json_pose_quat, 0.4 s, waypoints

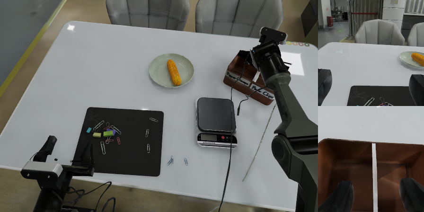R 591 -229 154, 60 -30 -75, -36 -93 8, 49. L 181 309 180, 100 8 -3, 8 -100 -3, 83. Camera 4 35 733, 52 9 -85, 18 -98 0
{"right": {"position": [0.591, -0.229, 0.154], "rotation": [0.103, 0.921, -0.159, 0.341], "gripper": 0.049}, "left": {"position": [0.181, 0.309, 0.180], "rotation": [0.039, -0.719, -0.021, -0.694], "gripper": 0.083}}

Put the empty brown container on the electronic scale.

{"right": {"position": [0.620, -0.243, 0.112], "rotation": [0.104, 0.919, -0.163, 0.343], "gripper": 0.048}}
